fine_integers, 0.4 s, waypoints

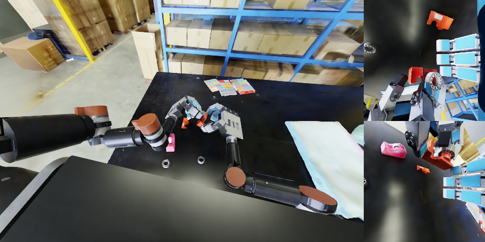R 532 -33 146, 16 55 -82, -90 43 12, 67, tips -99 -51 144, -129 -154 145, -84 -144 139, -56 -159 135. L 566 13 165, -4 -76 -65, 84 32 -43, 28, tips -100 64 136, -99 115 135, -64 116 125, -36 127 116. Base. Head 12 52. Camera 129 13 650, 61 14 -78, 21 -98 -1
53238,-3283,14602,-13666,22559,5657,6723,-9894,-5110,14396,-12907,-15404,14476,-8381,-14426,13887,-5620,-15898,13538,56626,1272,16533,12555,22274,-10637,2767,-9985,6422,13625,-9897,11505,13508,-6420,11625,12452,-3594,12690,11582,0,0,0,2016,9010

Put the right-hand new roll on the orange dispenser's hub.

53230,-3275,14599,-13673,22550,5671,6538,-9897,-5043,14423,-12864,-15344,14479,-8345,-14370,13872,-5620,-15898,13539,56587,1256,16402,12342,22165,-10746,2652,-10014,6465,13595,-9921,11542,13526,-6393,11577,12418,-3570,12643,11541,0,0,-6,1993,8993
